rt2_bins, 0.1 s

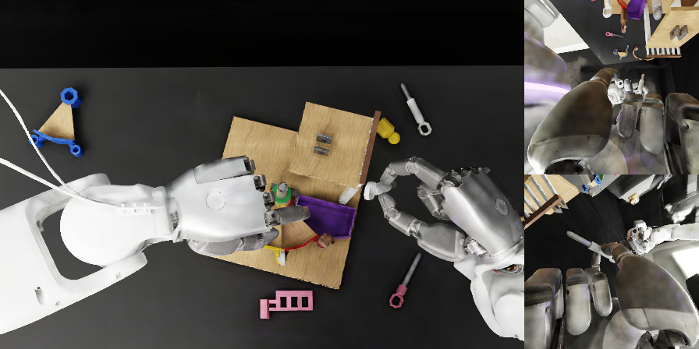R 392 -116 316, 27 85 -45, -94 15 -30, 10, tips -44 -85 192, -42 -102 192, -26 -77 96, -8 -80 90, 10 -86 79. L 344 10 319, 2 -51 -86, 57 -70 43, 18, tips -45 82 192, -43 107 192, -25 79 99, -6 81 93, 14 87 84. Camera 260 33 1030, 20 0 -98, 2 -100 0

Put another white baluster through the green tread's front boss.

0 128 128 128 128 128 128 255 128 128 128 128 128 128 128 128 128 128 128 128 128 128 128 129 123 131 121 130 132 202 128 128 128 128 128 128 128 128 128 128 128 128 128 128 128
